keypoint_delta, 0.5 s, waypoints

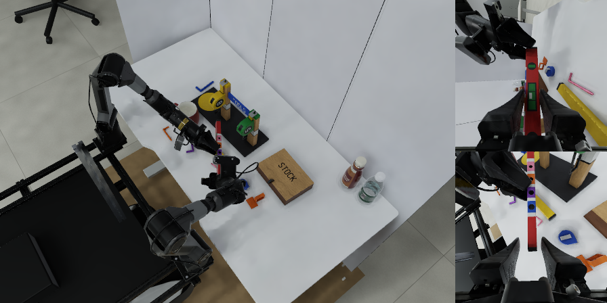R -23 1184 620, -22 77 60, 97 23 6, 40. L -42 1175 732, 77 24 -59, -23 97 10, 28. Camera 1291, 0 85 52, 100 0 0

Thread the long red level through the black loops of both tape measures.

R500502503499500500508500500 L501500500504473496492527502
